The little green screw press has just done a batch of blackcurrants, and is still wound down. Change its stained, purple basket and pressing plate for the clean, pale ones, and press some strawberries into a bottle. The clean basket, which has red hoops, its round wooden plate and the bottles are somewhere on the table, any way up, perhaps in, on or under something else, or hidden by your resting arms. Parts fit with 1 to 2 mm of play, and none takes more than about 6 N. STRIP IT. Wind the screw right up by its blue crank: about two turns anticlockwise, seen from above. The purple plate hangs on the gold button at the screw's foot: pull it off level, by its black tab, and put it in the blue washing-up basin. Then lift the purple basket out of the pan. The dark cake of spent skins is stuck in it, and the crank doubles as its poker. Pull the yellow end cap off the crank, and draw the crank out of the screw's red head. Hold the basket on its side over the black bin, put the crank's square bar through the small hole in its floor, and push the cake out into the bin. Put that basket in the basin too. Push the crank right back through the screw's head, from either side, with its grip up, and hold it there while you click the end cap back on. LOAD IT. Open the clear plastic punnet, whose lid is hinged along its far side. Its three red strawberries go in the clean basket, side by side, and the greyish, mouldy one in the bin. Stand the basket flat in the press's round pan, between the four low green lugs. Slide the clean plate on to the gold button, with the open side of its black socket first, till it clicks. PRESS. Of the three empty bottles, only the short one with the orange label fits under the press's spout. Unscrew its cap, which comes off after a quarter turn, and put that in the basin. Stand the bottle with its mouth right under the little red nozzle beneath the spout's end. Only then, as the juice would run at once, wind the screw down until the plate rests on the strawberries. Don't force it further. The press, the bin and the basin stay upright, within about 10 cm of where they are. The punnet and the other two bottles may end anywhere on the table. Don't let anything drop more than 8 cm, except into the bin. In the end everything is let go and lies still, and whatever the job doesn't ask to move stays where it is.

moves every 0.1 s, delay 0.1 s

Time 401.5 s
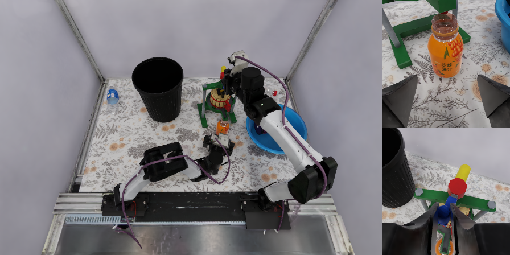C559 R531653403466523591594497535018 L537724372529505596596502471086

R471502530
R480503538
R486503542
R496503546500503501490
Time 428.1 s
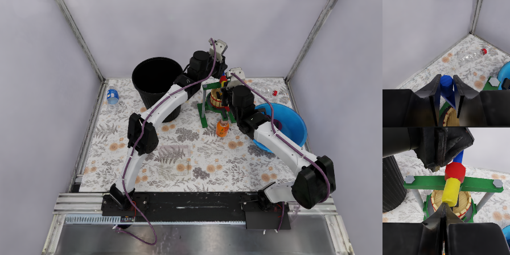C559 R535666401480519596598498521000 L539662430569511572572500431018

R502494502503502502500 L506501493499503500490
R502494502503502502500 L506501493499503500490
R502494502503502502500 L506501493499503500490
R502494502503502502500 L506501493499503500490
R502494502503502502500 L506501493499503500490
R502494502503502502500 L506501493499503500490
R502494502503502502500 L506500493499503500490
R502495495503502502500 L504501495499502500490
R502495488503502502500 L501501498499501500490
R503496481503502501500 L500501500500499500490
R503497474502502501500 L498501502
R507504470500499500500 L498501502
R509518468496496498500 L498501502
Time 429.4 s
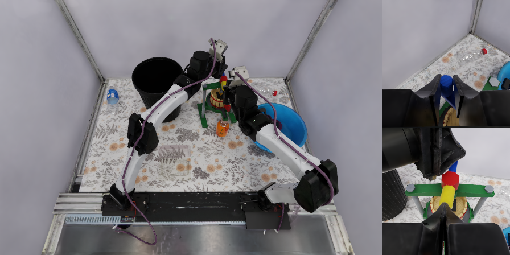C559 R537658398482509598598500518000 L539662430569511572572500431018

R514527476493493496530 L498501502
R513531483491490495530 L498501502
R513530489490489495526 L498501502
R505535488489489495500 L498501501
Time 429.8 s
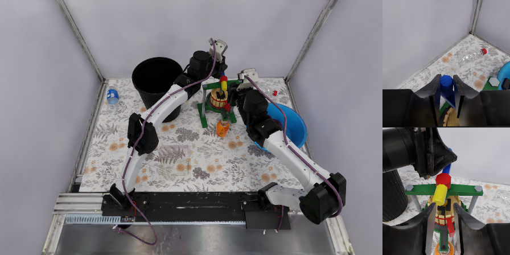C559 R544654395481505598598501519029 L539662430569511572572500431018

R498538486488488495540 L498501501
R496540485488489495540 L498501501
R499540486487490495529 L498501501
R501539486487490495500 L498501501
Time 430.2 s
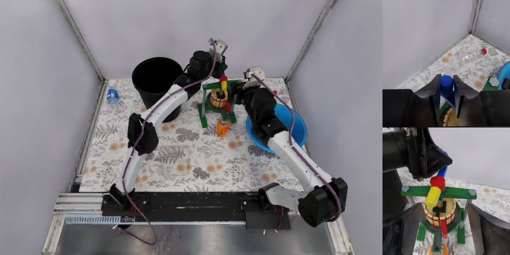C559 R546654396475504597597500525069 L539662430569511572572500431018

R501538486487490495500 L499501501
R500538486487490496500 L499501501
R497538485487491496500 L498501501
R494538485487493496500 L498501501
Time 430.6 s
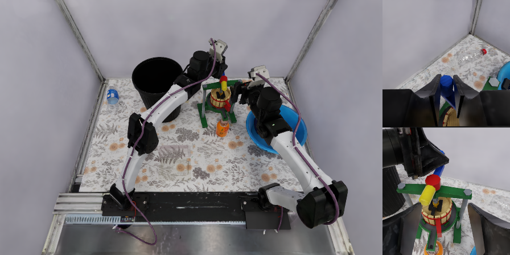C559 R549654396472505596596499528069 L539662430569511572572500431018

R492538485487494496500 L498501501
R492538485488495497500 L498501501
R493537485488495497500 L498501501
R493537486488495497500 L498500501
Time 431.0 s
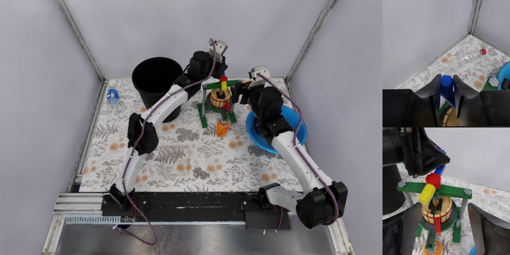C559 R548655395470506595595498530069 L539662430569511572572500431018

R494534488488496497500 L498500501
R495527491490497498500 L498500501
R497519494493499499500 L498501501
R498512496496499499500 L498500501
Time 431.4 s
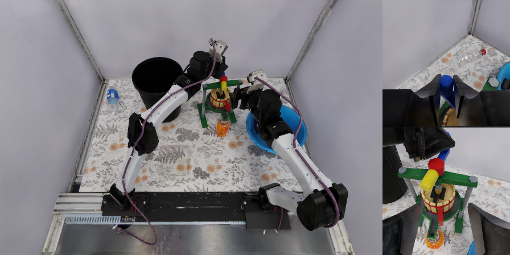C559 R548662393468515593594499533069 L539662430569511572572500431018

R499504498 L498500501
L498500501
R500496501 L498500501
R500496501 L498500501
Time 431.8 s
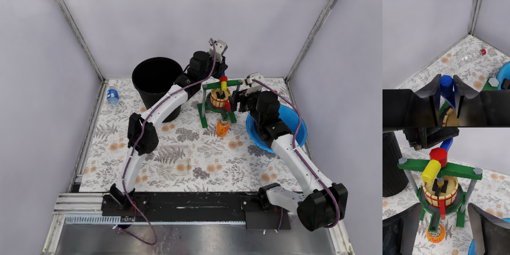C559 R547664392467517593594499534069 L539662430569511572572500431018

R500496501
R500496501
R500496501
R500496501
R500496501
R500496501
R500496501 L502500500
R500496501 L505501500500498501490
R500497501 L509501499
R500497501 L514501498
R500497501 L519500497
R500497501 L522500495502501498490
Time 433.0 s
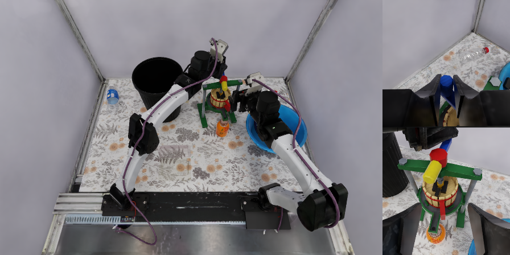C559 R547664392467517593594499534069 L539662430566513574574501433018

L523500494502502497490
L522501493501502497490
L522500493501503497490
L523500491501503497490
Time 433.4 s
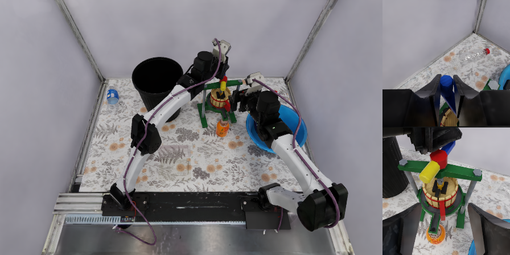C559 R547664392467516593594499534069 L542662429565513575575502434018

L522501490501503497490
L519501491501503497490
L520501490501503497490
L522501489501504497490
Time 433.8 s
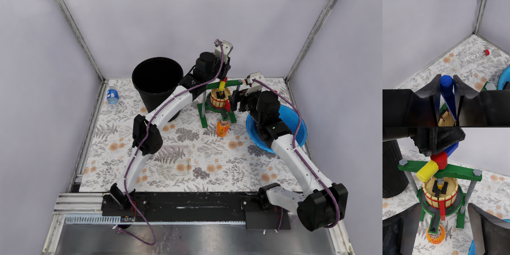C559 R547664392467516593594499534069 L543662429565512575576502435018

L522501489501504497490
L521501489501505497490
L520501489501505497490
L519502490500505497490
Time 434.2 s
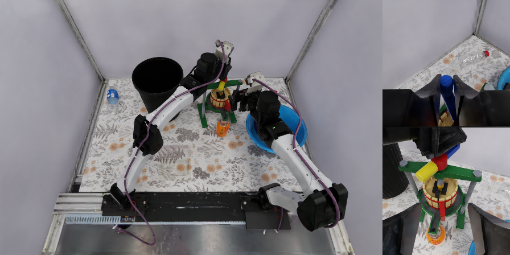C559 R547663392467516593594499534069 L543662429564511576576502435018

L518502490500505497490
L518502490500505497490
L518502490500504497490
L518502490500505497490
L518502490500505497490
L518502490500505497490
L518502490500505497490
L518502490500505497490
L518502490500505497490
L500500500500500500490
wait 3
L503501499
L505501498500502499490
L507501498500503499490
L509501497499504498490
L510501496499504498490
L512501495499505497490
L511501495499505497490
L511501495499505497490
L511501495499505497490
L511501495499505497490
L511501495499505497490
L511501495499505497490
L511501495499505497490
L511501495499505498490
L511501496499505498490
L510501496499505498490
L509501496499504498490
L507501497499502498490
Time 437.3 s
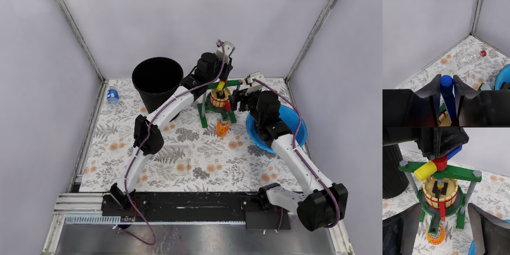C559 R547663392467516593594499534069 L545662428567511573574502432018

L505501498
L503501499
hold
L496501503
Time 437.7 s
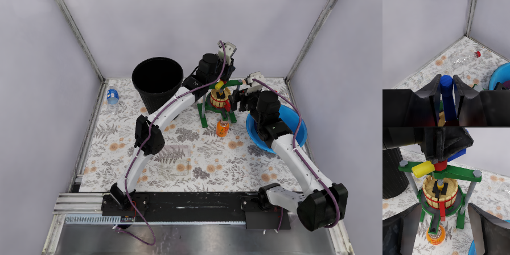C559 R547663392467516593594499534069 L548662426570510571571500430018

L492501507
L488501511501495501490
L487501513501495501490
L488501511501495501490
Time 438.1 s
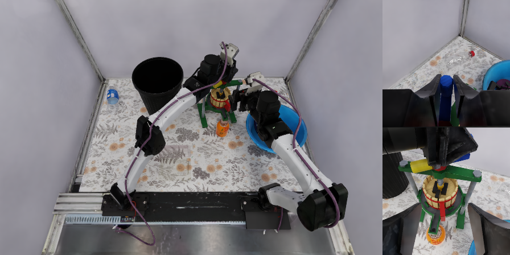C559 R547663392467516593594499534069 L550662424572510569569499428018

L489501510501495501490
L490501510501495501490
L490501509501496501490
L491501509501496501490
L492501507501497501490
L493501506501497501490
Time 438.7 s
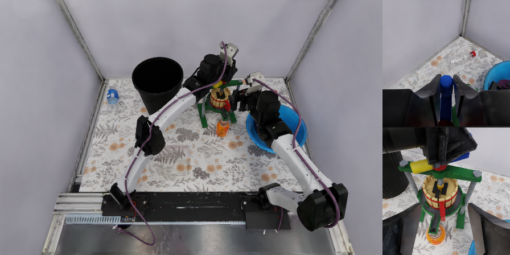C559 R547663392467516593594499534069 L549662425571510570570499429018

L494501505
L496501503
hold
L502500498
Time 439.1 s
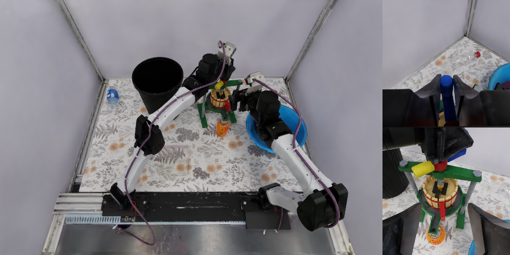C559 R547663392467516593594499534069 L547663427569510572572499431018

L502500497
L502500497
L502500497
L502500498
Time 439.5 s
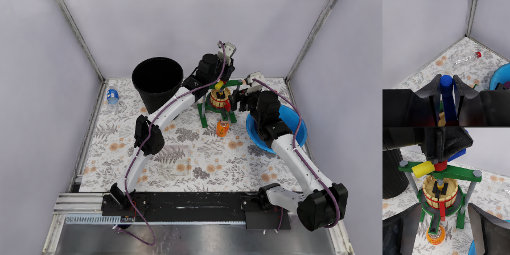C559 R547663392467516593594499534069 L547663427569510572572500431018

L502500498
L502500498
L502500498
L502500498
L498500501
L493500504499501500490
L488499506
L483499507
L478499507
L476499505
